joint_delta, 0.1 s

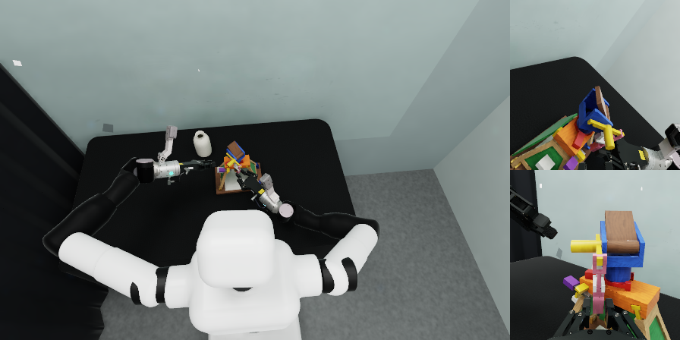R joints 45 39 -91 -89 48 -34 -20, 484 9 154, 73 68 9, 68 -73 0, 19. L joints -84 62 97 -93 -102 29 -28, 484 118 243, 33 -85 -41, -63 -52 57, 24. Camera -132 -21 1238, 50 -3 -87, -6 -100 0

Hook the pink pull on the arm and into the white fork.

R486542493462484488489499 L500500500500500500500501
